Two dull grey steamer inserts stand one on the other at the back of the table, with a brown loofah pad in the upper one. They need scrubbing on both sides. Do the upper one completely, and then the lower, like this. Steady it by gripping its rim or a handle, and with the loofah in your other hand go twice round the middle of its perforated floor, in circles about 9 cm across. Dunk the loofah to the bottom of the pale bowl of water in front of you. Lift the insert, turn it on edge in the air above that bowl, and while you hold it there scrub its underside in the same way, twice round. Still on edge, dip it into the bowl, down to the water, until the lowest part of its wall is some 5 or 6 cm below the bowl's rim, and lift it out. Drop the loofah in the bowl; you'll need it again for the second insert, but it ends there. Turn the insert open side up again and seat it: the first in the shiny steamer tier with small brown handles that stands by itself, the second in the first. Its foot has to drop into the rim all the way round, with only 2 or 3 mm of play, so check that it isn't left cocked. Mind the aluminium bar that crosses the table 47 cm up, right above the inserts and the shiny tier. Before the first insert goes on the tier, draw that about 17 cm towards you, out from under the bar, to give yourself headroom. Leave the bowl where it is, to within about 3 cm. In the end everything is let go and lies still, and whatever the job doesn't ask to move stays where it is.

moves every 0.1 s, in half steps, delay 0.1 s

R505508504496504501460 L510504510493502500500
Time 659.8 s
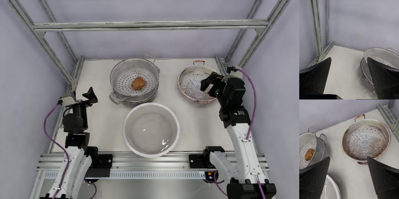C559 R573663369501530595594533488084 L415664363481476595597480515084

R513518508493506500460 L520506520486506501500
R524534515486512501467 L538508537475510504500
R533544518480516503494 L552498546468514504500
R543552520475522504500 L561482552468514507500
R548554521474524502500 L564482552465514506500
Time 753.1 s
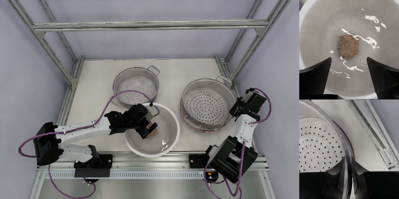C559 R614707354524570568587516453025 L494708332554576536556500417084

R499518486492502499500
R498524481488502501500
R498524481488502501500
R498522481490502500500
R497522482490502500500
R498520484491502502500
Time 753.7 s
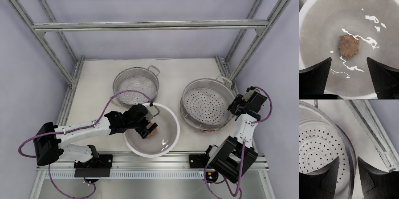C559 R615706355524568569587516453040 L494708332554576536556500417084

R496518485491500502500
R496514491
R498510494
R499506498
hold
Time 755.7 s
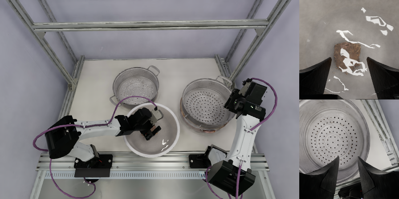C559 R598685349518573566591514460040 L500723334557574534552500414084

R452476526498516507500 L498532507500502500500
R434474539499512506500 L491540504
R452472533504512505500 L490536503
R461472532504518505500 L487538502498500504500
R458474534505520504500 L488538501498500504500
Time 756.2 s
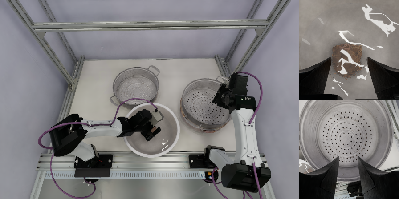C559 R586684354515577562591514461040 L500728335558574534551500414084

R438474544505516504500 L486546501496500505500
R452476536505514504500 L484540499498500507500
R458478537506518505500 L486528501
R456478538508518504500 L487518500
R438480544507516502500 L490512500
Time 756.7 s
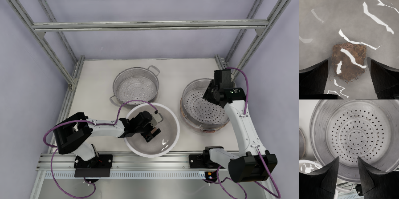C559 R575684359515579559591513460040 L500732335556576533551500414084

R449480536507514502500 L490512500
R453482538510516503500 L488512501
R453482538510518503500 L490510500
R436484545510516503500 L491508502
R449482538510514503500 L497504502
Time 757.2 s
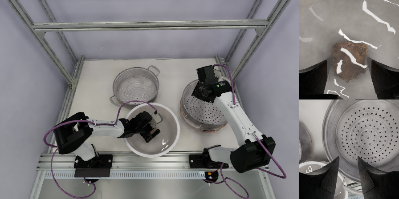C559 R562686365515580558591512459040 L499733334556576533551500414084

R452486539510516503500
R450484540512518503500
R432484549512516503500
R446486538512512503500
R449490538512514503500
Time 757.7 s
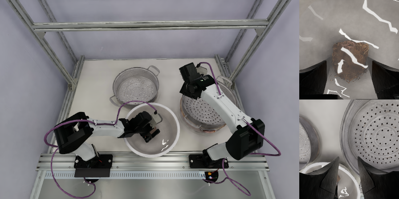C559 R547690371515581556591511459040 L498734335555576533551501414084

R447488540512516503500
R429490548515516504500
R443490540512512503500
R448496537512514503500
R447492540514516505500
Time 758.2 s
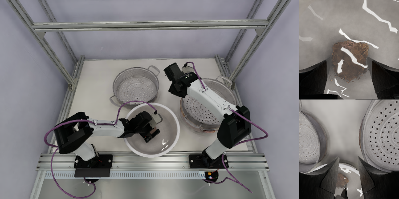C559 R536693374517581556590510458040 L498734335555576533551500414084

R429492548516514505500
R443492537514512505500
R445500536512512503500
R446498538515514504500
R428500544515514504500
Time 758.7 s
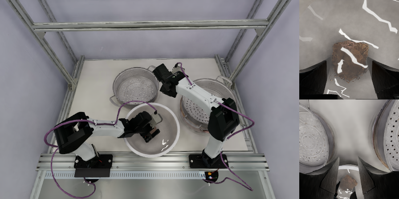C559 R525697379518580557590511457040 L498734335555576533551500414084

R420514540515512504500
R429516538514512502500
R446512535514514502500
R456502535515514504500
R470490530516512505500
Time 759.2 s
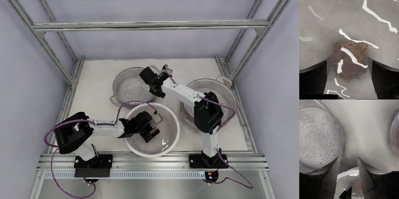C559 R511705383519580557589510456040 L498734335555576533551500414084

R479490526514512505500
R484492525514510505500
R486496525514510505500
R487498522512508503500
R487498520512508503500
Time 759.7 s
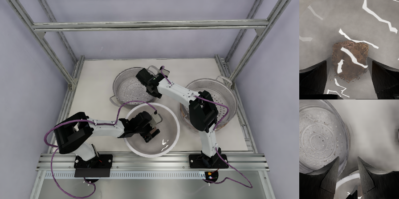C559 R508708384519579559589512455040 L498734335555576533551500414084

R489500518511508502500
R490504517510508503500
R494504515508508501500
R496498515508508501500
R500494513508508501500
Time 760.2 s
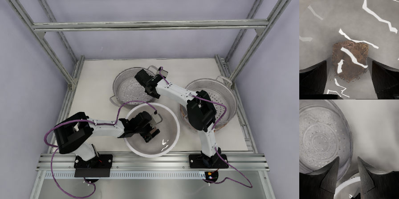C559 R506710385518578560588513455040 L498734335555576533551500414084

R501492512508508501500
R501492512508508501500
R503492510507508500500
R502492509507508500500
R500494507504506499500
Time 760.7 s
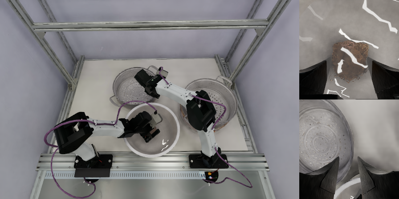C559 R506710386519577561588514454040 L498734335555576533551500414084

R499494506
R498492504
R500490503
R500492500
R502498496
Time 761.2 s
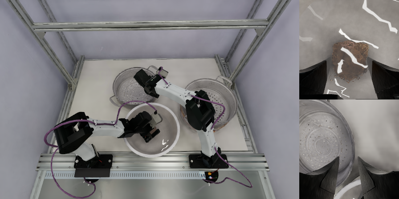C559 R505709387521576562586516452040 L498734335555576533551500414084

R502500496
R502500496
hold
hold
hold
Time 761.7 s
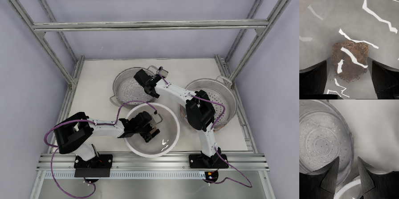C559 R506709387521576561586515452040 L498734335555576533551500414084

hold
R500512493 L500498500499500498460
R500526487 L500498500499500498460
R504552499 L500498500500500500460
R510576513 L500498500502500499460
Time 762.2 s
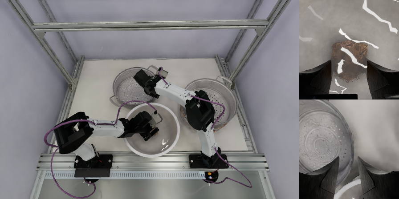C559 R506711386521576561587514452040 L498734335555576533551500414065

R510576530 L500474500502500499460
R508578537504502502500 L499448498502500499460
R512570533 L488420501
R514560525 L480400507
R513546520 L469398508502498499490
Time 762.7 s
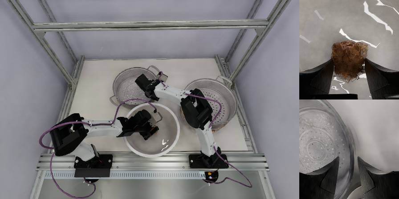C559 R506722390522576562586515451040 L498725336557574534552500414065

R509534516 L467438502
R510528507 L452456503496500508490
R511528502 L442462509494500509490
R512526499495496496500 L432448519496498505490
R513526498495496496500 L449446516
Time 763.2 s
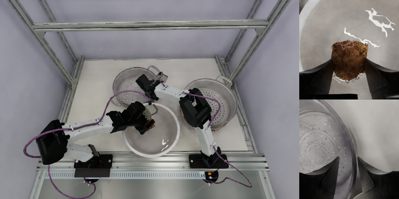C559 R506723392521575563586518452040 L492714339556574536555499417065

R513526498495498496500 L457446522501502502490
R513524498 L456456531500502503490
R506516498 L448458544496500505490
R500506497 L456466535
R496500498 L465468536497504502490
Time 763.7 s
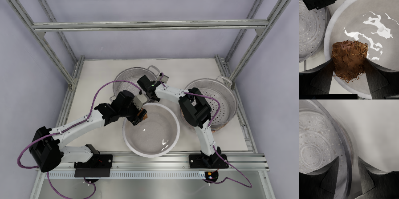C559 R508727392522575562586515452040 L483704348555573541560499420065

R494498499 L468472541497504502490
L465472556
L473482548495502504490
L478488547495504504490
L479492548492506503490
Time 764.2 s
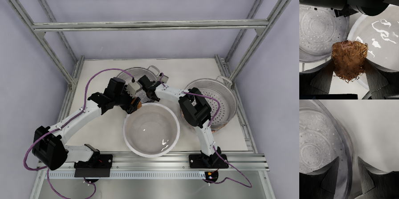C559 R508727392521576562586515452040 L476697360554572544563499423065

L472488563494504502490
L478490551496504501490
L481496552496504501490
L484500552493506500490
L481500572493504500490
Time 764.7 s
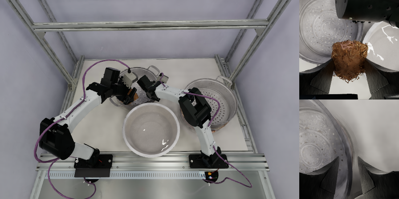C559 R508727392521576562586515452040 L471695372553573544566499425065

L484504555493504500490
L487510552493504500490
L491516552494506499490
L490516570494504499490
L490518557494504499490
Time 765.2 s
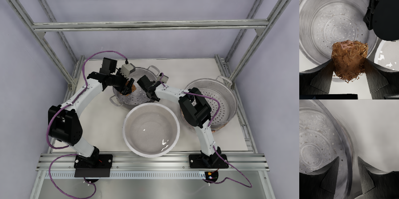C559 R508727392521576562586515452040 L467695387552573544567497426065

L494526555494504499490
L497534552494504499490
L499540566496504498490
L500536553
L500546547498502497490
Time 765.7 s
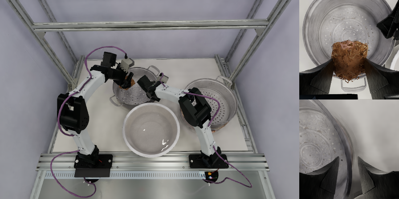C559 R508727391521576562586515452040 L464702400550575543569495428065

L505550546
L507558557502504496490
L507548550
L506552538503504498490
L506546525505504496490
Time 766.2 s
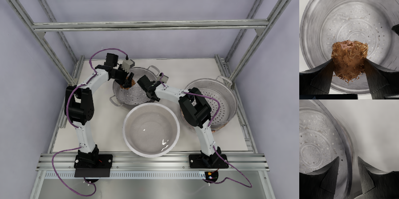C559 R508727392521576562586515452040 L463715408549577541570493429065

L510542523508504497490
L506552515503504498490
L504552502
L504554495496504498490
L501548492
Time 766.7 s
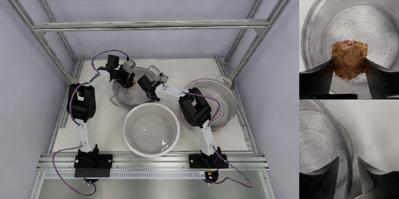C559 R508727392521576562586515452040 L464718412550574544570495429065

L501546492
L503546490496504498490
L502548489494504499490
L503546488494504499490
L503546488494504499490
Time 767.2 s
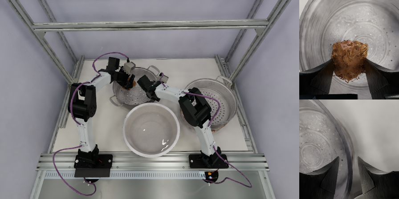C559 R508727392521576562586515452040 L464722413550574545570496429065

L502542486494504499490
L502536486494504499490
L502532486494504499490
L502528486494504499490
L502528486494504499490
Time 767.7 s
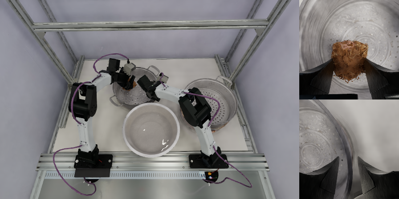C559 R508727392521576562586515452040 L464724413551573545570496429065

L501526484494504499490
L502518489
L501506494
L501496502
L500496503
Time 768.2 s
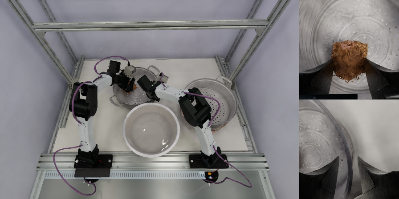C559 R508727392521576562586515452040 L464728411552575542569493428065

L498496501
hold
R500500500500500500460 L502512509
R500500500500500500460 L506528515
R500500500500500500474 L511536522
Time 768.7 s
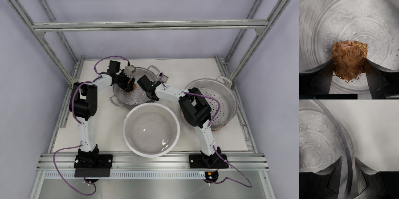C559 R508727392522576561586514452009 L464729411552574542568494427065

R500500503501500502492 L514540525
R498500504502500503492 L518526531
R495500504502500503492 L522516536503498500490
R494500502 L543516540498494501490
R495500504 L558518541495490504490
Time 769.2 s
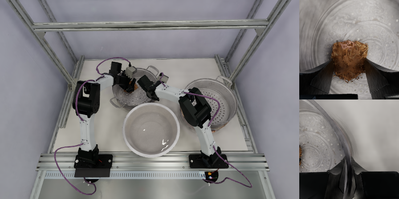C559 R508727391522576561587513452009 L466734415553574542568493427065

R497500502 L579516529497490502490
R497500502 L593514508497490502490
R495500504 L593512478497492502490
R497500502 L594510462497494500490
R497500502 L576510441497496500490
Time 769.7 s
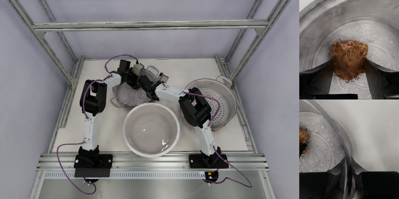C559 R508727391522576561587513452009 L479734420552572546569496428065

R497500502 L552510426499496498490
R497500502 L520510403493498500490
R497500502 L502512386488502501490
R497500502 L477516385484504505490
R497500502 L455518396482504506490
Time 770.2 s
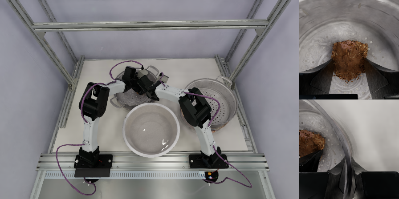C559 R508727391522576561587513452009 L486733409555568548567498426065

R497500502 L459518421483502508490
R497500502 L443522437483504508490
R496500501 L424524452483502508490
L404524469482500509490
L392526483480496513490
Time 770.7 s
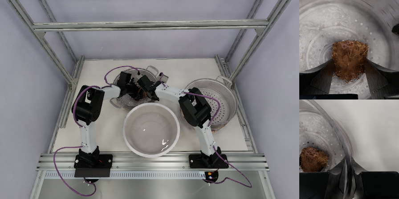C559 R508727391522576561587513453009 L478733399558568544564494423064

L402530509479494516490
L416530525479492516490
L442528549479490516490
L468528561482490513490
L498526564485490514490
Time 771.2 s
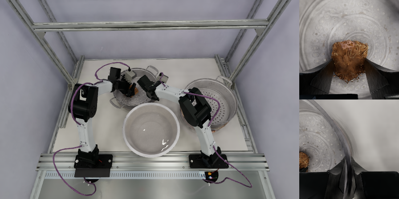C559 R508727391522576561587513453009 L467734407556571543567492426064

L518524561488490511490
L542522549491488512490
L561518535492488509490
L553520510492490509490
L564516492492492506490
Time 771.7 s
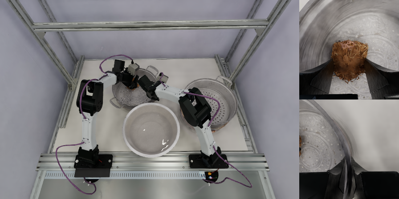C559 R508727391522576561587513453009 L471734421553571546569495428064

L572514479494492502490
L577510463496494501490
L586506445497498500490
L566510421497500500490
L541510402493500500490
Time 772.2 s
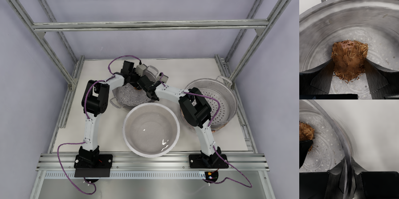C559 R508727391522576561587513453009 L484734419553569549569498428064

L509512386488502501490
L488516384485502504490
L483514413485500504490
L463518423484502505490
L447520430482504506490
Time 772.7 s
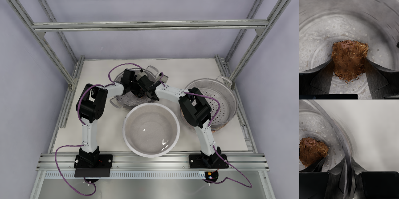C559 R508727391522576561587513453009 L484734404555569547567498425064

L451518434485502506490
L431522444480502510490
L417526459480500510490
L406526481480498513490
L395528496478494514490
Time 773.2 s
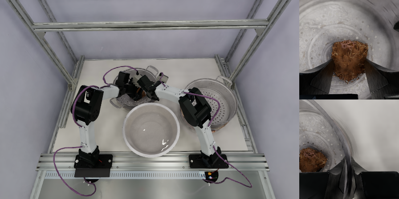C559 R508727391522576561587513453009 L478734400559568544564495423064

L407530519478492517490
L424528539478490517490
L460528557481490514490
L487526562484490512490
L516524558488490511490
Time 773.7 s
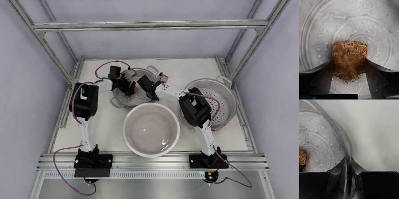C559 R508727391522576561587513453009 L466734410556571543567492426064

L534522555490488510490
L527524530490488510490
L546520515492490509490
L565516504492490506490
L584516485491494504490
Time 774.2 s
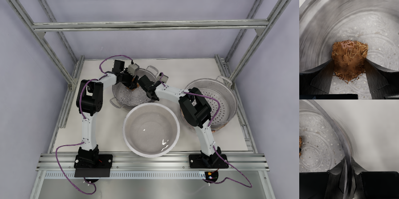C559 R508727391522576561587513453009 L470734421553572546569495428064

L592518463491496504490
L569518459490496503490
L548508451488496504490
L526498448486496505490
L513494448485496506490
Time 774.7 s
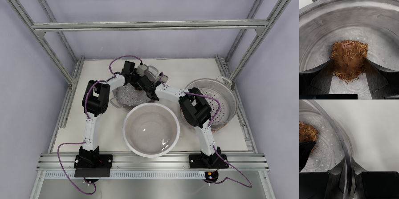C559 R508727391522576561587513453009 L483734418553572545568496427064

L513480450486498505490
L512472456486498505490
L508466464490498503490
L506460471492496503490
L506454478494496502490
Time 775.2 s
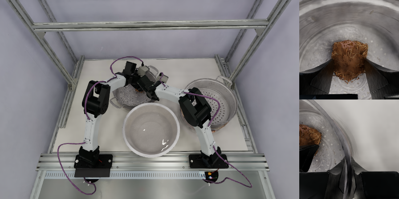C559 R508727391522576561587513453009 L485734415552574543568494427064

L508448481
L509442486
L513436490502498499490
L514436495
L514436499506498498490
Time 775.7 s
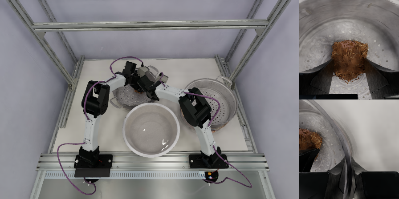C559 R508727391522576561587513453009 L484734412551576540568492427064

L516436501508498497490
L517436502508498497490
L517436502508498497490
L517438502508498497490
L516442505508498497490
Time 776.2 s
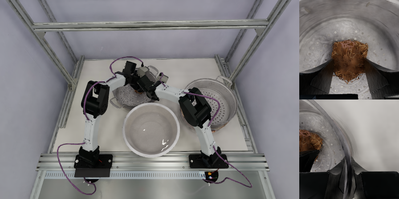C559 R508727391522576561587513453009 L484732412551577539568492427064

L512456509508496497490
L502480509
L494506502
L493518500
L494518499
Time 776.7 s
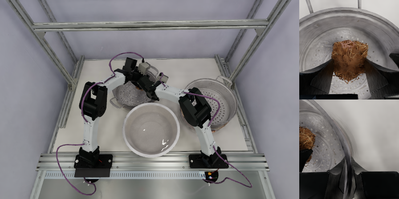C559 R508727391522576561587513453009 L486723413552573543569494428064

L494518499
L496518498
L498518497
L499516496
L499516496
L498516497
L498516497
L499516496
L499516496
L499514496
L499510498
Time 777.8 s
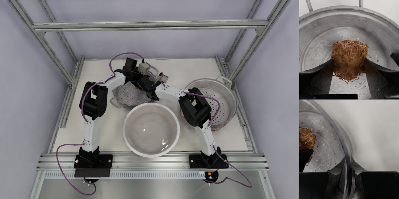C559 R508727391522576561587513453009 L486725413552574543569494428065

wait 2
L501496502
L501496502
L496476491
L490456480
L467438470
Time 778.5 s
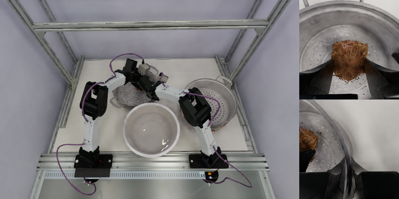C559 R508727391522576561587513453009 L486727411551575541569493428065

L450414463
L435394463506502495490
L427390462508502494490
L424406455505504494490
L426426441502506496490
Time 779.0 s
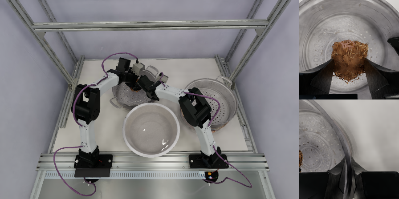C559 R508727391522576561587513453009 L475716406551574543570493429065

L449448448498506497490
L465446439500508497490
L475442429502508496490
L472438409500508497490
L479438431503506498490
